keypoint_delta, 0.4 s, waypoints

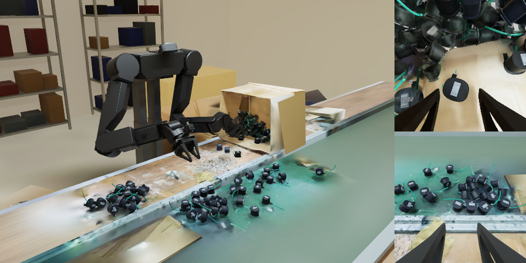R -13 574 1257, 56 53 -63, -74 -1 -67, 42. L 234 660 1737, 60 72 35, 51 -1 -86, 51. Camera 700, 0 34 94, 100 0 0

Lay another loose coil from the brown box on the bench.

R500500500503500503497500497 L504505502502498500496497507
